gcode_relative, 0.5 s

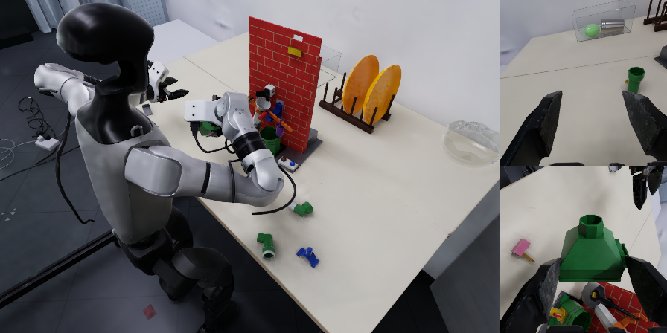R 234 52 157, 9 72 -69, 49 57 66, 62. L 284 304 123, 96 10 -25, 5 -98 -19, 59. Camera -118 -534 683, 44 54 -72, 77 -64 0

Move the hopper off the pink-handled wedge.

T1 G91 G1 X9.2 Y31.1 Z9.3 A-2.2 B-34.3 C14.3 S20.7
T2 G91 G1 X0.0 Y0.0 Z0.0 A0.0 B0.0 C0.0 S59.6
